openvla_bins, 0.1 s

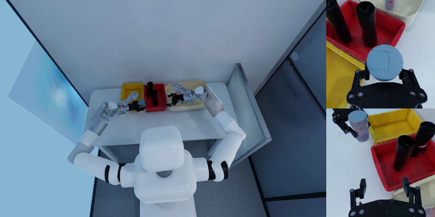R 40 -60 1235, -81 13 57, 21 -84 49, 70. L -158 -24 1247, 66 -13 74, 60 69 -41, 48. Camera 1220, -2 -51 -86

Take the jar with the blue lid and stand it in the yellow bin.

135 124 136 129 133 137 254 117 123 131 127 120 115 127
